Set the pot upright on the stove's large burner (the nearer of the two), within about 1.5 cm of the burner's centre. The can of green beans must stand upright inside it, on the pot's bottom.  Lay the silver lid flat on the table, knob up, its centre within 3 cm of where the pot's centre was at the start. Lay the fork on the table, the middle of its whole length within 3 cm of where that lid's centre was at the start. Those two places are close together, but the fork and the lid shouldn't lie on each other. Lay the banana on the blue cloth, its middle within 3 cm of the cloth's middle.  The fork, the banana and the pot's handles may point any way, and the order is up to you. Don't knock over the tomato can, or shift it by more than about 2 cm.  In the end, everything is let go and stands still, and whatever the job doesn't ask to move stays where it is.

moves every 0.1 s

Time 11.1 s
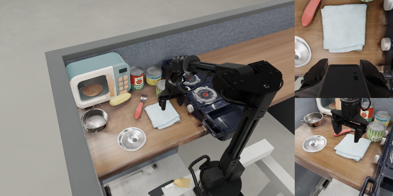C545 R518632374494600501407495464050

R482502501500500500478
R464501501499501499478
R444504501499499498488
R432505501500498497500
R428507500499498497500
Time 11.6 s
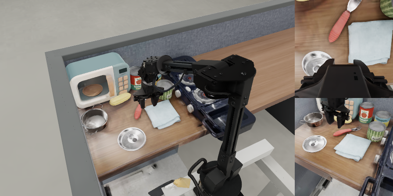C545 R496634376495600502406496467029

R428507499499497497500
R432509500499498497500
R435511499499499497500
R454513498499499497500
R470514498
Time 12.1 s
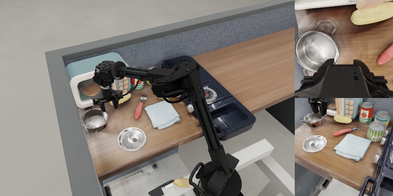C545 R466639377497600502406498465029

R486512499
R495511499
R499505500
hold
R500497500
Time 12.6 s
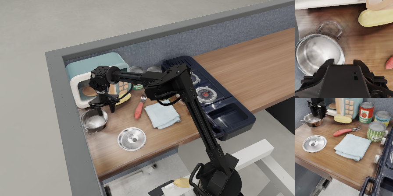C545 R464643376499600500406499465029

R499497500
R500497500
R500498500
hold
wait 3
R500512499
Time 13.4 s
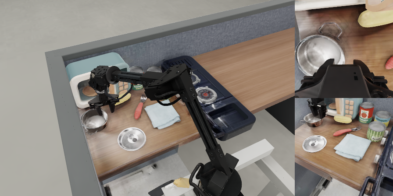C545 R464643377499600501406499465029

R499524498
R500525497
R502521496
R501513498
R502509499
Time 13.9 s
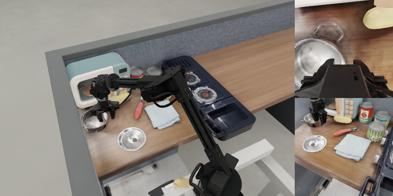C545 R463651376499600501406499465029

R501506499499500499471
R501504498499500499471
R502503499499501499485
R503505498499500499493
R502504498499500499493
R502504498499500499493
R508492503
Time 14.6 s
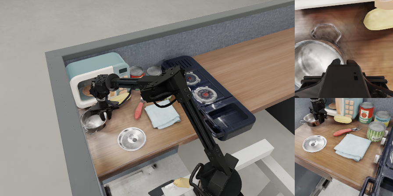C545 R463651377498600502406499466008

R513480506500501500493
R511479507
R508480507
R506482507
R505485506
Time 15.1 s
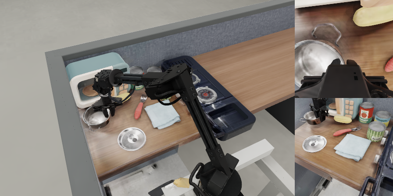C545 R466647377499600501406499467008

R502488504
R501491503
R501492503
R501493503
R501494503
R501494503
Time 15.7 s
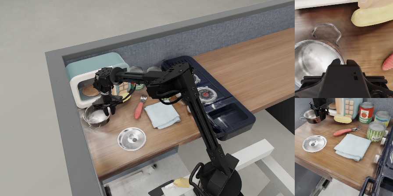C545 R467645377499600501406499466008

R500495503
R500496502
hold
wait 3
R513491502
R526484505500502500493
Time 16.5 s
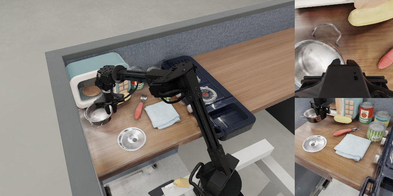C545 R470642378499600501406499465008

R545483509500507501493
R560487513500509502493
R567491514500511502493
R567492515501513502493
R566493514500514502493
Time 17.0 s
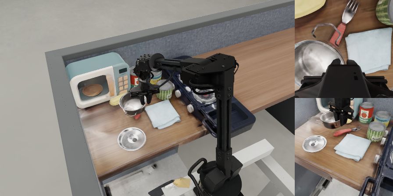C545 R501637383500600500402500479008

R565493514500515503493
R566494514500515503493
R567494514501515503493
R569493514501515502493
R568494513500515502493
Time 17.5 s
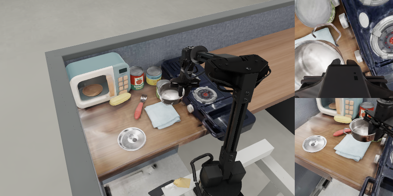C545 R533634390497600501400497499008

R568496513500514503493
R568497512500513503493
R559507511500511502493
R550518508499509501493
R528520506499505501493
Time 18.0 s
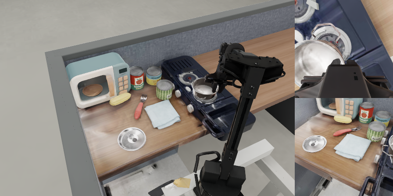C545 R562635394495600500401495515008

R510519503500503501493
R502514503
R499510501
R498507501500500501521
R497505501500500501521
